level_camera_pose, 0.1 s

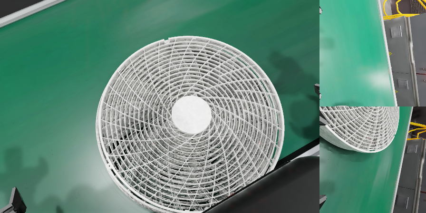R 383 629 313, -62 58 52, 63 -2 78, 98. L -341 619 40, -20 54 82, 98 4 22, 107. Camera 836, 0 94 34, 100 0 0
R596657328438558552563498578098 L415655260480554582598504522107

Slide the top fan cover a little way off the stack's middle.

R594658329439559553565499576056 L419658260480548586598515514107
